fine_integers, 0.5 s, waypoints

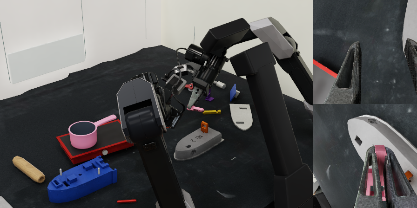R 378 -86 112, -7 74 -66, 43 -58 -70, 10. L 327 65 169, 43 -75 -50, -90 -29 -33, 42. Camera -491 881 843, 64 -60 -49, -68 -73 0
37843,-8612,11181,-22378,-5405,-1418,975,32671,6469,16948,18505,-16326,13497,4250

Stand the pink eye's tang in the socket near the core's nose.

37825,-6466,12672,-21378,-1754,664,0,32010,2842,18466,18604,-17944,17095,4211
